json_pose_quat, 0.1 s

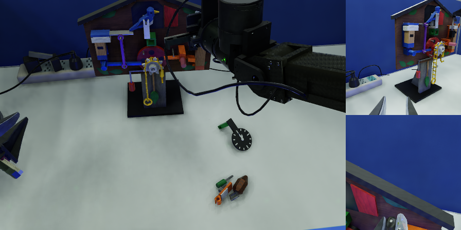R 507 -72 295, 95 25 -18, 26 -97 3, 9. L 364 270 188, 79 -60 14, -61 -80 0, 19. Camera -43 22 618, 68 -6 -73, -9 -100 0
{"right": {"position": [0.507, -0.072, 0.295], "rotation": [0.072, -0.761, -0.108, -0.635], "gripper": 0.009}, "left": {"position": [0.364, 0.270, 0.188], "rotation": [0.240, 0.620, -0.211, 0.716], "gripper": 0.019}}

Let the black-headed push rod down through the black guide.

{"right": {"position": [0.509, -0.073, 0.289], "rotation": [0.073, -0.763, -0.109, -0.633], "gripper": 0.006}, "left": {"rotation": [0.240, 0.620, -0.212, 0.716], "gripper": 0.018}}
